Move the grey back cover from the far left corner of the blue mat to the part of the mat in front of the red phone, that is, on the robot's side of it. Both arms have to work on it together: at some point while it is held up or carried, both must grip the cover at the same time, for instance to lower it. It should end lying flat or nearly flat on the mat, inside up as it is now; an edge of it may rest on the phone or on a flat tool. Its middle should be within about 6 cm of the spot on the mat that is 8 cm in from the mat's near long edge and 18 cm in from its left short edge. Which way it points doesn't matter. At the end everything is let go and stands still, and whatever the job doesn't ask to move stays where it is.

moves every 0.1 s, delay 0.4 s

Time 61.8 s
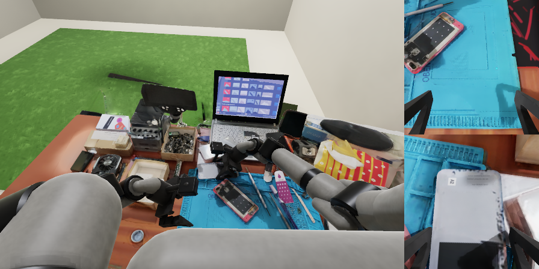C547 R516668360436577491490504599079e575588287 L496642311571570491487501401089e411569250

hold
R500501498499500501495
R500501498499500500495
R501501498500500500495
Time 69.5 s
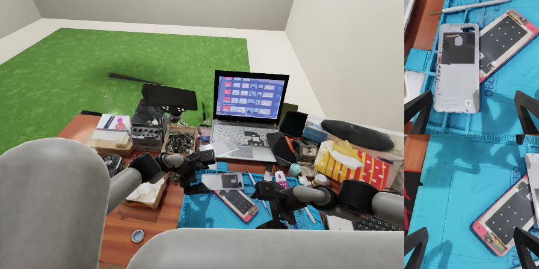C547 R540646307434575500501501600088e620557252 L508652341570572503503502400089e431589265

R504498496 L500507506
R504499495 L499507506500501502500
R504499495500501501500 L500507506
R503499496 L500506504
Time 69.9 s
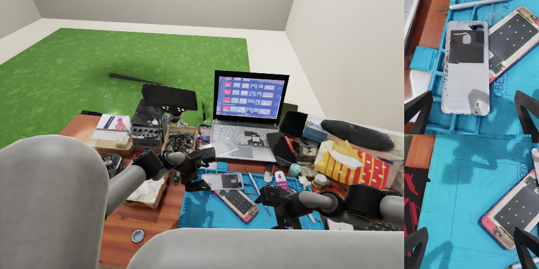C547 R543646305435576501502501600088e621552253 L508655344569572504504502400089e433590267

R501500498 L500504501
L499504499
Re499497503 L498504499
Re499497503 L498504498
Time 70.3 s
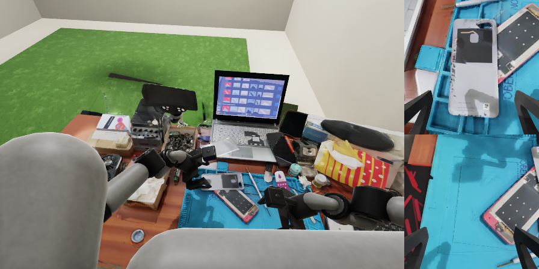C547 R545645304434575501502500600088e622550253 L509656347568573505504502400089e435591268

R501499507 L498503498
R500498506 L499502499
R498502497 L499502500
R499502496 L499502500
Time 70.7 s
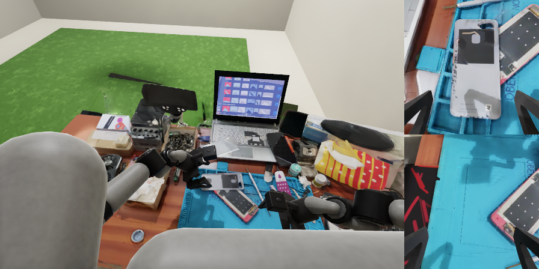C547 R544646301434575499503503600088e622549253 L509656347568573504504502400089e436591269

hold
R501502501
R501502500
hold
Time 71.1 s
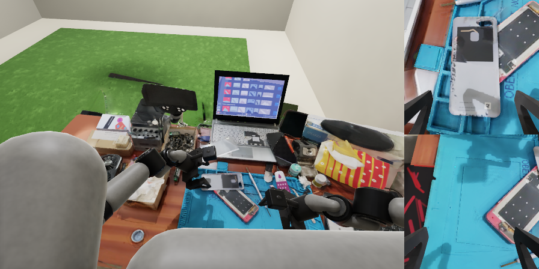C547 R544645303434575501503501600088e622549253 L508657347568574503503502400089e436591269

hold
hold
L502503499500500501495
L503506499500500501495
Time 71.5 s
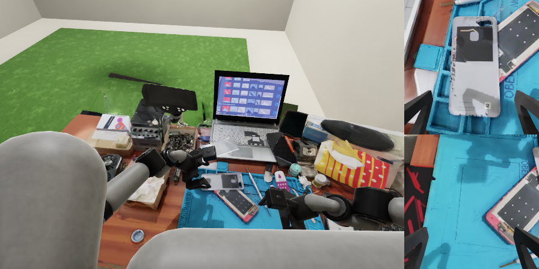C547 R545645303434575501503501600088e621549253 L508657347568574503503502400089e436591269

L503505499
L501506501
L502507501
L503505500
L503505500
L502507500
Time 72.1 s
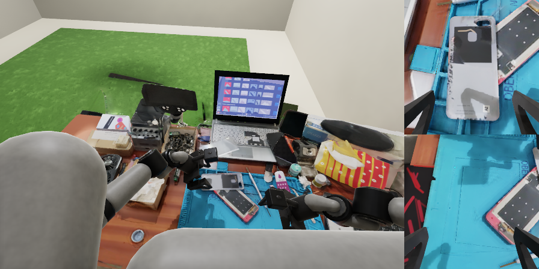C547 R545645303434575501503501600088e621548253 L509658347567574503502501400084e437592269

L501507500
L501506501
L501508501500499500500
L500506501
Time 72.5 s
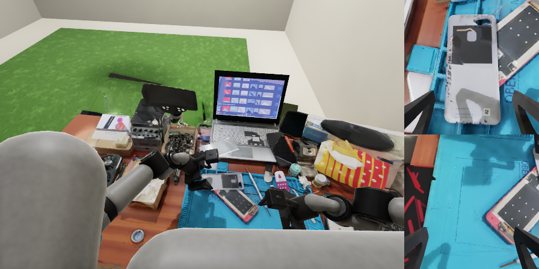C547 R545645303434575501503501600088e621548253 L510660346567574502502501400084e438592270

L500503501
hold
hold
hold
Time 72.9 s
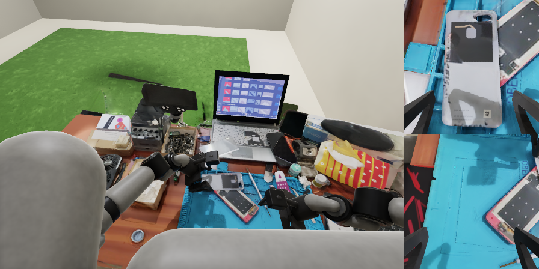C547 R545645303434575501503501600088e621548253 L510662346567574502502500400084e439593270

hold
hold
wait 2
L500504500
L500507500
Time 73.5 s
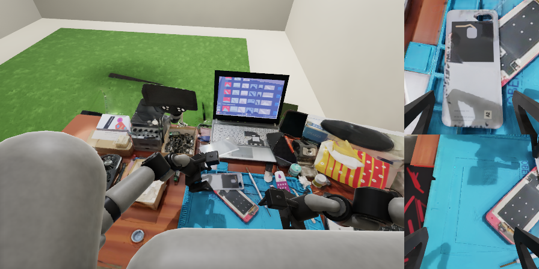C547 R545645303434575501503501600088e621548253 L511663347567574502502501400084e439593270

L499505501
L500504501
L500506500
L500507500
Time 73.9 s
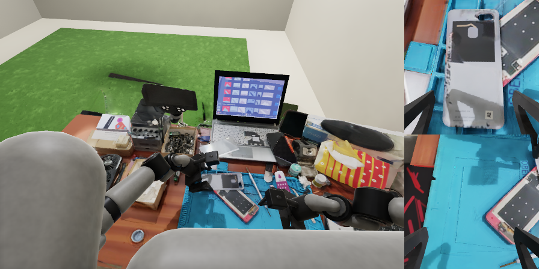C547 R545645303434575501503501600088e621548253 L510663347567574502502501400084e439593270

L500506500
L501506500
L500506499
L500506499
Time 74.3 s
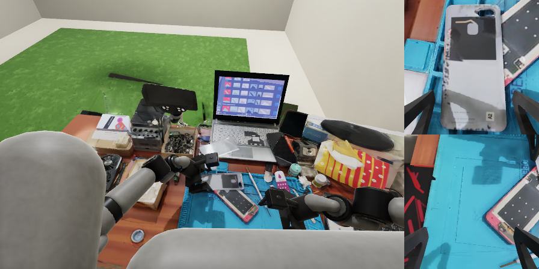C547 R545645303434575501503501600088e621548253 L511665347567574502502501400084e440594270

L500506499
L500506499
L500505499
L500500500
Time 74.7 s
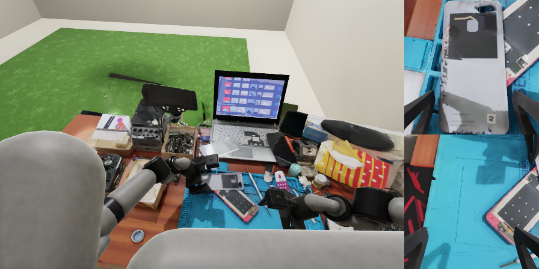C547 R545645303434575501503501600088e621548253 L511667347567574502502501400084e441594271

L500500500500500500500
hold
hold
L500500500500500500495
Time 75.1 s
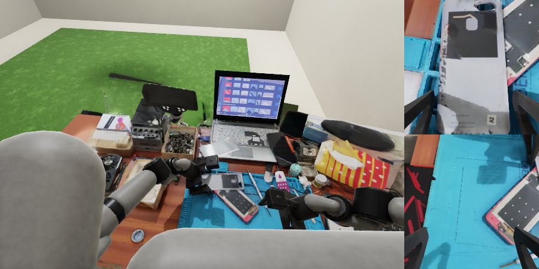C547 R545645303434575501503501600088e621548253 L511668347567574502501501400084e442594271

L500500500500500500495
L499501500500500500492
L499501499500500500492
L499501500500500500492
L500501500500500500492
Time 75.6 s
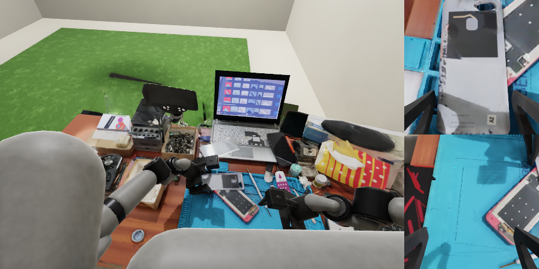C547 R545645303434575501503501600089e621548253 L511668347567574502501501400080e442594271

L500501500500500500492
L500501499500500500495
L500501499500500500495
L500501500500500500506
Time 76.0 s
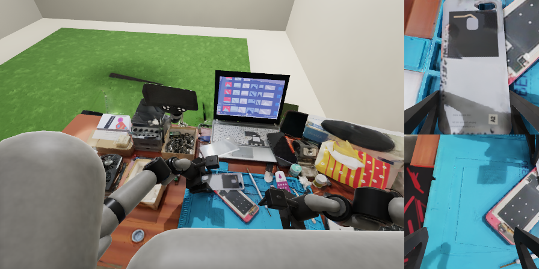C547 R545645303434575501503501600089e621548253 L511668347567574502501501400071e442594271

hold
hold
hold
L500495499
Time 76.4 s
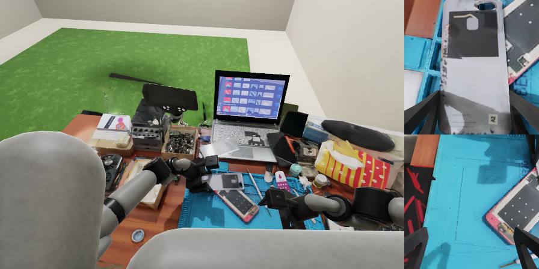C547 R545645303434575501503501600089e621548253 L511668347567574502501501400071e441594270

L501489498
R500501499 L502480489
R499502499 L503476480
R499502498 L505482469499501500500
R498503497 L504490463499501500500
R498503498 L503495470
R497503498 L503498470499501500500
